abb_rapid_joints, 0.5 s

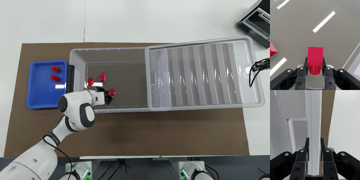R joints -15 19 -3 -79 -6 101 -18, 640 -630 260, 0 -12 -99, 4 -99 12, 21. L joints -7 7 -20 -134 -45 160 63, 546 165 51, 25 -41 -88, -73 -67 11, 32. Camera 427 10 879, 17 -1 -99, -1 -100 1
T_ROB_R: MoveAbsJ [-15.4,19.1,-3.4,-78.8,-6.0,101.0,-17.8], vmax, fine, tool0;
T_ROB_R: g_MoveTo 20.6;
T_ROB_L: MoveAbsJ [-6.7,7.2,-20.2,-133.6,-45.2,159.6,63.2], vmax, fine, tool0;
T_ROB_L: g_MoveTo 31.8;

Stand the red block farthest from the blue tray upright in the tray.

T_ROB_R: g_MoveTo 0.0;
T_ROB_L: MoveAbsJ [-5.7,-1.8,-13.6,-120.7,-9.2,132.4,6.0], vmax, fine, tool0;
T_ROB_L: g_MoveTo 0.1;
